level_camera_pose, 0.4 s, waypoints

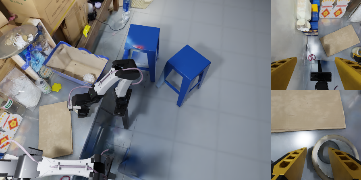R -360 1139 417, -58 81 -8, -16 -1 99, 52. L -465 877 64, -45 89 10, 21 0 98, 94. Camera 1183, 0 90 44, 100 0 0
R410785354442581492484499599052 L384719266455589510521500598094

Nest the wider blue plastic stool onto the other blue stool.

R408745356441580493487499599052
